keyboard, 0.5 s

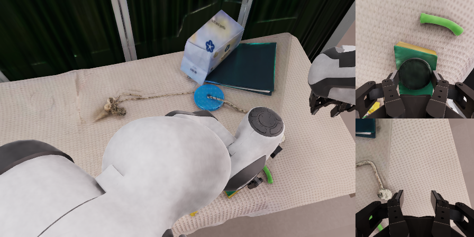R 421 719 399, 0 100 0, 99 0 -15, 46. L 167 808 240, 0 100 -1, 62 -1 -78, 54. Camera 851, 0 89 46, 100 0 0

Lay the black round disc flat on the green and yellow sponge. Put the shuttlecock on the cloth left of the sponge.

R> w1 x1 L> f1 s1 x40
